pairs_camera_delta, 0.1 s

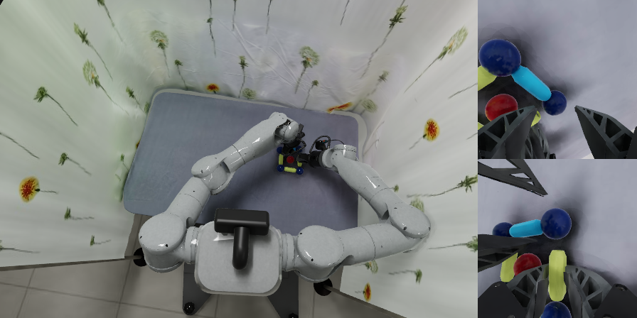R 275 8 1257, -44 1 90, 88 19 43, 19. L 260 -55 1249, 40 24 88, 53 -85 -1, 45. Camera 1216, 1 -31 -95

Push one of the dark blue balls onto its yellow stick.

R: position x=+0 y=+0 z=+0 rotation rx=+0.0 ry=+0.0 rz=+0.1 grip=-13 | L: position x=+1 y=+3 z=+7 rotation rx=-0.1 ry=-0.3 rz=+0.2 grip=+1
